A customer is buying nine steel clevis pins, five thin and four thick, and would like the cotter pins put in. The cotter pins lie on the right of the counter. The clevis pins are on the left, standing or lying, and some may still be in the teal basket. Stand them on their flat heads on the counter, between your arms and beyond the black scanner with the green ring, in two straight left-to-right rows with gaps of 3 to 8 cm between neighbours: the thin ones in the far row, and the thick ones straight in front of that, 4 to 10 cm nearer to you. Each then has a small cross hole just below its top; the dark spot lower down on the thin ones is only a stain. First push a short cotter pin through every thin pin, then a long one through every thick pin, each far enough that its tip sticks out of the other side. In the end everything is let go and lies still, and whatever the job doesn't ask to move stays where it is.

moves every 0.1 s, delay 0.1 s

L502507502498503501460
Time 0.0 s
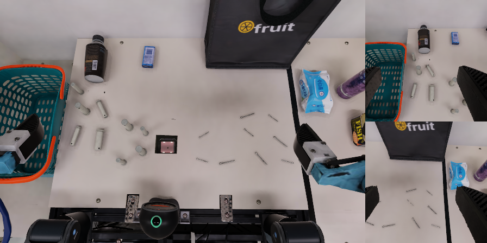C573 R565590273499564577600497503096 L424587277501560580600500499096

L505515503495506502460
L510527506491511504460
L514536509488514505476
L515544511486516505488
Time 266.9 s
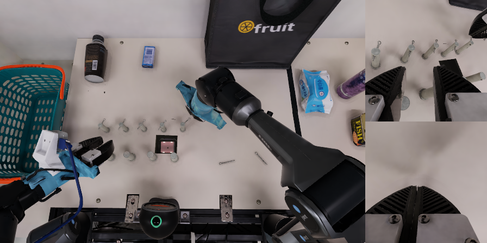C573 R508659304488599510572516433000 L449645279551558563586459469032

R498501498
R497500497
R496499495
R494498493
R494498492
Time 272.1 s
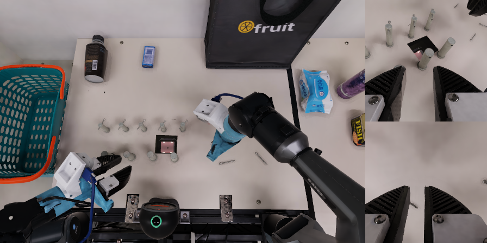C573 R528654280495600502558502581018 L463645264563558552574474438032

R508504489500475499500
R508504489500474499500
R507504489500474499500
R507505490500475499500
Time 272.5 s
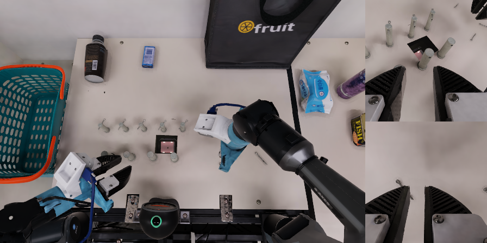C573 R531655275496600500533501594018 L463645264563558552574474438032

R508506489499475499500
R508507490499475499500
R508508490498476499500
R507509491497479499500
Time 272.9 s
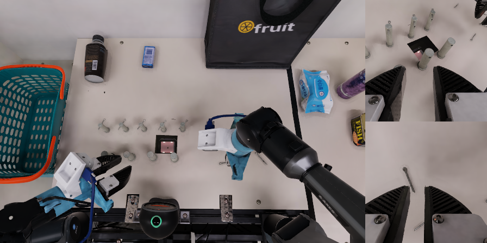C573 R534657271498600497505503600018 L463645264563558552574474438032

R507509492497481499500
R506510493497485499500
R504511495497489499500
R503511497497492499500
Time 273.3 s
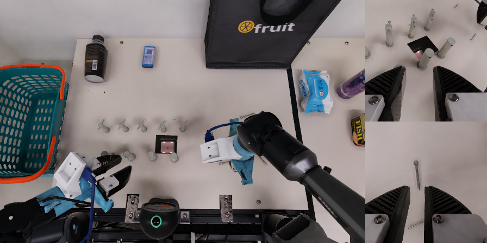C573 R537659267500600494485506599018 L463645264563558552574474438032

R501509500498495499500
R501510501499497500500
R500511502
R499512502
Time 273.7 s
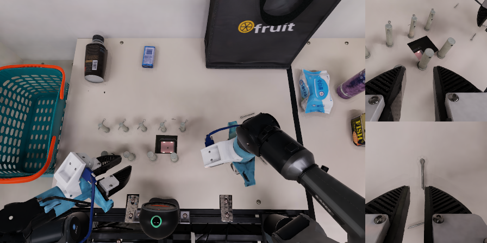C573 R538661266502600491480509597018 L463645264563558552574474438032

R499512504
R498509504
R499506504
R499505503
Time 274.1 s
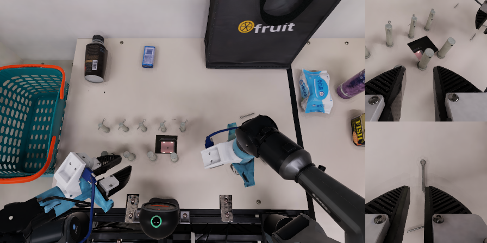C573 R538663266502600491479509597018 L463645264563558552574474438032

R499504503
R499504503
R499504503
R499503503
R499502501
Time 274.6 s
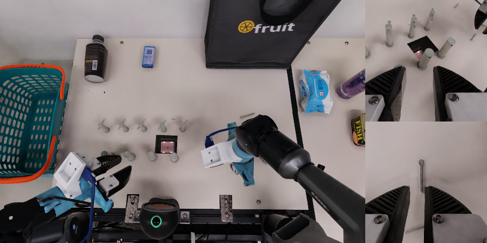C573 R538664266502600491479509597018 L463645264563558552574474438032

hold
hold
hold
R492503499
R484506498
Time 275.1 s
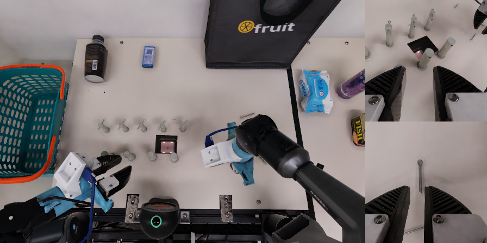C573 R538664267502600491479509597018 L463645264563558552574474438032

R485505498
R485505499
R485506500
R486507500
